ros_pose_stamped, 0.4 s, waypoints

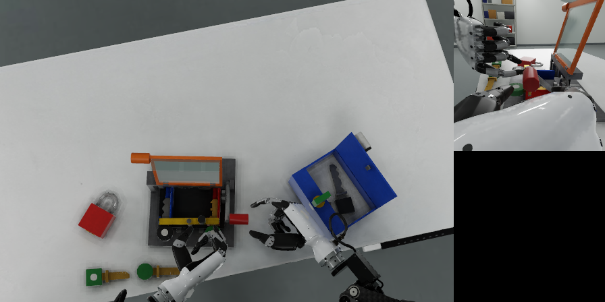R 311 -75 92, 29 95 -9, 96 -29 3, 47, tips -18 111 203, -17 180 219, -32 110 174, -53 115 167, -72 125 156. L 319 34 87, 85 -14 -50, -20 -98 -6, 41, tips 30 109 190, 32 185 200, 39 126 148, 60 131 142, 81 134 135. Camera 170 16 1276, 25 -6 -97, -24 -97 0
right_pose: {position: {x: 0.3111, y: -0.0753, z: 0.0924}, orientation: {x: -0.587, y: -0.449, z: -0.547, w: 0.393}}
right_gripper: {position: 0.0474}
right_thumb: {thumb_x: -0.0181, thumb_y: 0.1109, thumb_z: 0.2029}
right_index: {index_x: -0.0175, index_y: 0.1802, index_z: 0.2187}
right_middle: {middle_x: -0.0316, middle_y: 0.1096, middle_z: 0.1740}
right_ring: {ring_x: -0.0528, ring_y: 0.1150, ring_z: 0.1668}
right_little: {little_x: -0.0720, little_y: 0.1249, little_z: 0.1564}
left_pose: {position: {x: 0.3191, y: 0.0339, z: 0.0869}, orientation: {x: 0.860, y: -0.101, z: 0.500, w: 0.023}}
left_gripper: {position: 0.0412}
left_thumb: {thumb_x: 0.0296, thumb_y: 0.1095, thumb_z: 0.1897}
left_index: {index_x: 0.0321, index_y: 0.1852, index_z: 0.1999}
left_middle: {middle_x: 0.0386, middle_y: 0.1259, middle_z: 0.1482}
left_ring: {ring_x: 0.0603, ring_y: 0.1307, ring_z: 0.1419}
left_little: {little_x: 0.0815, little_y: 0.1344, little_z: 0.1352}

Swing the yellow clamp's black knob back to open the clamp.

right_pose: {position: {x: 0.3112, y: -0.0756, z: 0.0924}, orientation: {x: -0.587, y: -0.449, z: -0.548, w: 0.393}}
right_gripper: {position: 0.0530}
right_index: {index_x: -0.0176, index_y: 0.1796, index_z: 0.2188}
left_pose: {position: {x: 0.3413, y: 0.0282, z: 0.0747}, orientation: {x: 0.860, y: -0.099, z: 0.499, w: 0.026}}
left_gripper: {position: 0.0406}
left_thumb: {thumb_x: 0.0296, thumb_y: 0.1103, thumb_z: 0.1897}
left_index: {index_x: 0.0322, index_y: 0.1847, index_z: 0.1999}
